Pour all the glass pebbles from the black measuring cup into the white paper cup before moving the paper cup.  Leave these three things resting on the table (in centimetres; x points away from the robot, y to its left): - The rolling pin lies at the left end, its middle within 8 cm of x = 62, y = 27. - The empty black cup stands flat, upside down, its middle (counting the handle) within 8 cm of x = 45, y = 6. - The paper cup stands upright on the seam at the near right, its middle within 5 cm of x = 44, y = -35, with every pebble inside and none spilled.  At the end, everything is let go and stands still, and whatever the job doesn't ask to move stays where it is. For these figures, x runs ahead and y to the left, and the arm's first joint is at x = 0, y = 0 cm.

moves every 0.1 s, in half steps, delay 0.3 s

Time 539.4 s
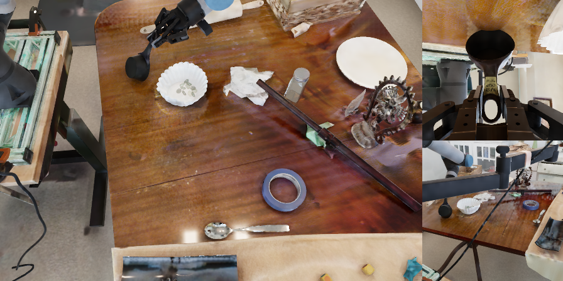C562 R461655414421533448555500416020

R524536515508500491490
R524540515509500489490
R524542515509500489490
R520538513506500490490
R520542513508500488490
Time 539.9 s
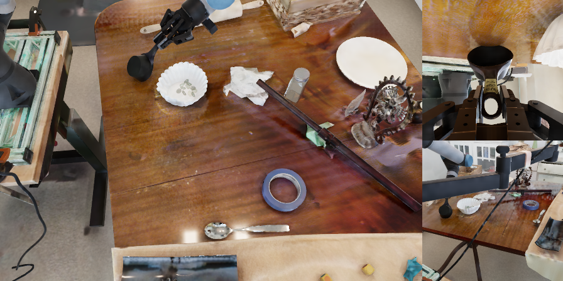C562 R465659417423540450555500416020

R519542512508500488490
R517542511508500491490
R515542510508500491490
R511540509508500491490
R509540508507500493490
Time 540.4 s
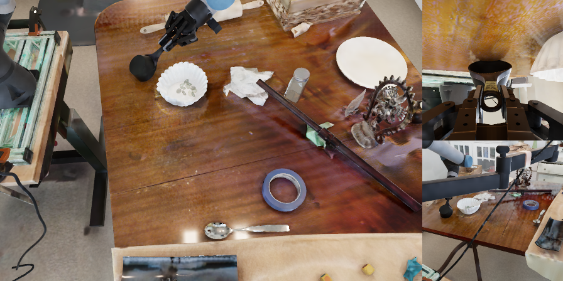C562 R468663419426547452554499416020

R507538507507500493490
R507534507504498493490
R507532504504498493490
R505528503504500493490
R505526503503500495490
